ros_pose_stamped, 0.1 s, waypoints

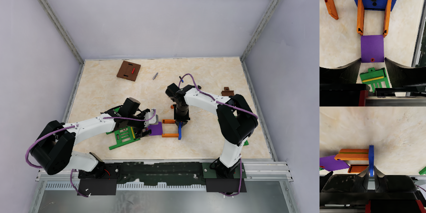R 227 -105 46, -1 1 -100, -4 -100 -1, 13. L 211 69 47, 9 -67 -74, -100 -8 -5, 77. Camera -108 -19 862, 48 3 -88, 0 -100 -3
right_pose: {position: {x: 0.2273, y: -0.1048, z: 0.0463}, orientation: {x: -1.000, y: 0.019, z: 0.003, w: 0.007}}
right_gripper: {position: 0.0125}
left_pose: {position: {x: 0.2110, y: 0.0695, z: 0.0474}, orientation: {x: 0.680, y: -0.637, z: 0.282, w: 0.230}}
left_gripper: {position: 0.0772}

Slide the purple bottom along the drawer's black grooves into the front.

right_pose: {position: {x: 0.2267, y: -0.1081, z: 0.0470}, orientation: {x: -1.000, y: 0.024, z: 0.000, w: 0.002}}
right_gripper: {position: 0.0000}
left_pose: {position: {x: 0.2026, y: 0.0771, z: 0.0416}, orientation: {x: 0.684, y: -0.634, z: 0.267, w: 0.240}}
left_gripper: {position: 0.0653}
